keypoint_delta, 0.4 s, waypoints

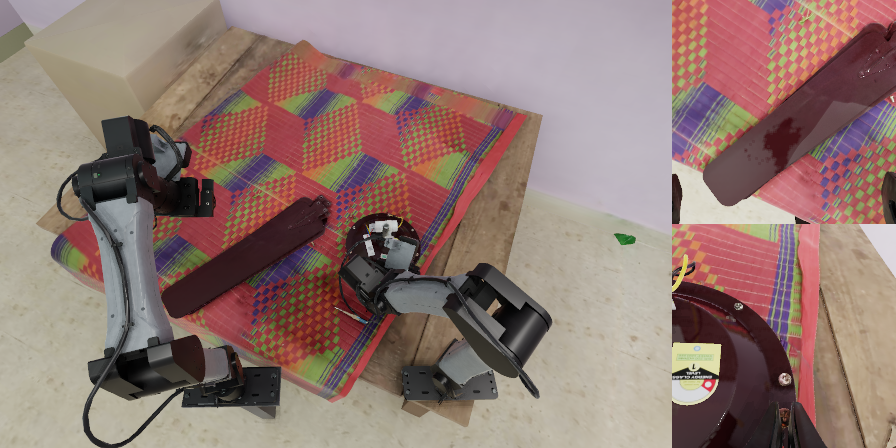R 159 843 419, 51 46 73, 86 -21 -47, 7. L -302 598 427, -1 88 48, 100 1 0, 98. Camera 923, -2 85 53, 100 2 0

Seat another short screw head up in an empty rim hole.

R500507500507499496497501501 L500500500500500500500500500
